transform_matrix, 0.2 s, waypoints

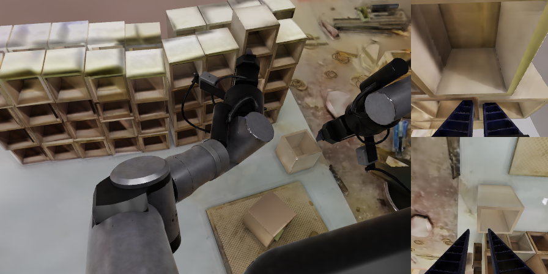R 419 -295 133, 29 1 -96, -11 99 -2, 32. L 613 -114 311, 93 -36 0, 0 0 100, 14. Camera 51 188 806, 55 -20 -81, -29 -96 4
right matrix: -0.951 -0.107 0.290 0.419 -0.109 0.994 0.008 -0.295 -0.289 -0.024 -0.957 0.133; gripper: 0.032
left matrix: 0.363 -0.001 0.932 0.613 0.932 -0.001 -0.363 -0.114 0.001 1.000 0.001 0.311; gripper: 0.014

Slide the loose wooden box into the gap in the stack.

right matrix: -0.962 -0.064 0.266 0.421 -0.064 0.998 0.006 -0.295 -0.266 -0.011 -0.964 0.128
left matrix: 0.362 -0.001 0.932 0.613 0.932 0.000 -0.362 -0.114 0.000 1.000 0.001 0.311; gripper: 0.000
